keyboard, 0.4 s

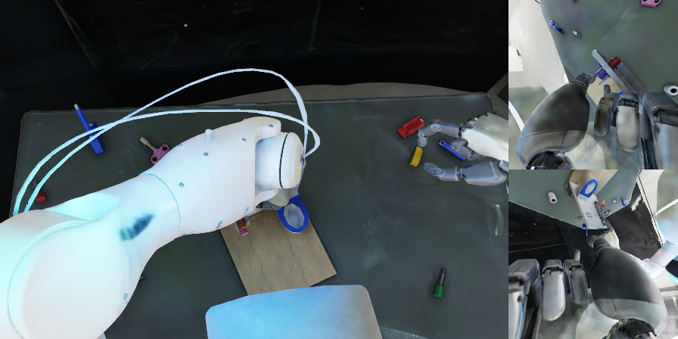R 294 721 282, -70 72 5, 18 24 -95, 29, tips -43 -76 198, -39 -112 197, -20 -77 98, -1 -80 91, 17 -86 81. L -18 812 220, -61 79 0, 74 57 34, 28, tips -46 80 196, -44 115 195, -20 75 101, 1 78 94, 18 84 83. Camera 1037, 0 94 33, 100 0 0

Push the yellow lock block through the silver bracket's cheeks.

R> d47 f90 w11 i4 e1 l15 L> d53 r15 s27 k5 l10 z3
